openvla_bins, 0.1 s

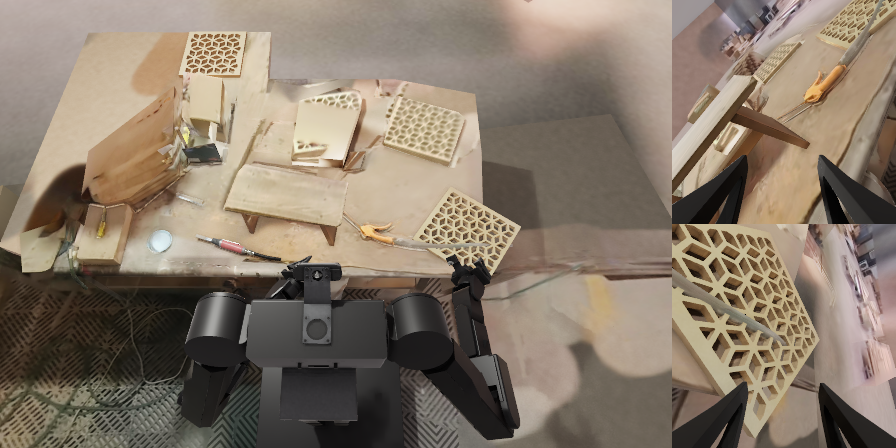R 448 130 1328, 39 -51 77, 65 -44 -62, 54. L -71 129 1278, 58 -59 56, 51 80 32, 54. Camera 1359, -1 -46 -89

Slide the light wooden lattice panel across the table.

134 141 127 137 136 108 141 142 136 132 136 127 143 140
